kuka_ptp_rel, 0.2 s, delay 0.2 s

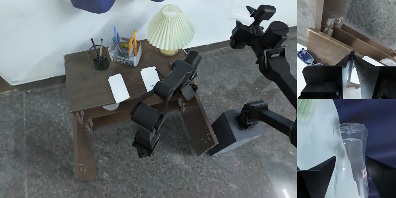R joints -4 49 36 10 0 -75, 340 -249 293, 100 -5 -7, 5 -27 96, 56. L joints -47 89 54 -43 -10 109, 228 36 48, 27 -2 -96, -42 90 -13, 10. Camera -165 266 900, 39 -11 -91, -26 -97 1

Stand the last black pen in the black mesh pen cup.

R: GRIP(16.0)
L: PTP_REL {A1 0.04, A2 -0.04, A3 0.07, A4 -0.10, A5 0.08, A6 -0.83}
L: GRIP(7.4)
